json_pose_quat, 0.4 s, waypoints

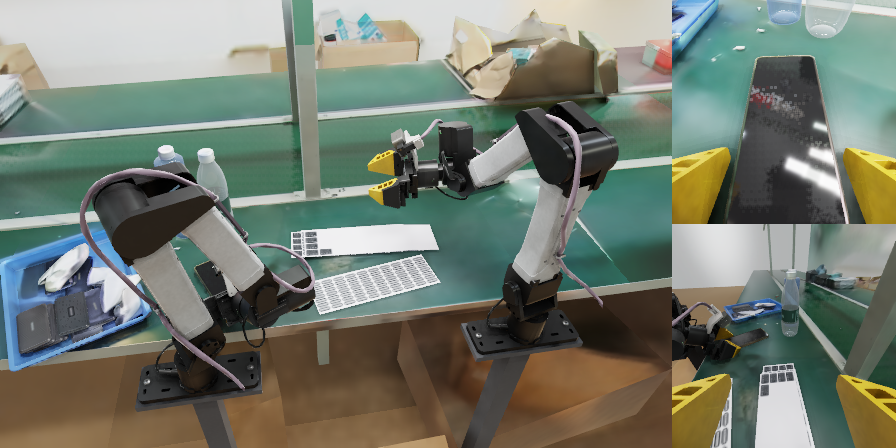R 313 -74 180, 19 97 -13, 98 -19 0, 87. L 180 242 13, 75 35 -57, 42 -91 -1, 93. Camera -497 141 754, 76 -12 -64, -16 -99 0
{"right": {"position": [0.313, -0.074, 0.180], "rotation": [0.420, -0.582, -0.477, -0.508], "gripper": 0.087}, "left": {"position": [0.180, 0.242, 0.013], "rotation": [0.104, -0.865, -0.188, -0.454], "gripper": 0.093}}

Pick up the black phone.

{"right": {"rotation": [0.420, -0.581, -0.478, -0.508], "gripper": 0.088}, "left": {"position": [0.178, 0.244, 0.007], "rotation": [0.106, -0.868, -0.187, -0.448], "gripper": 0.074}}
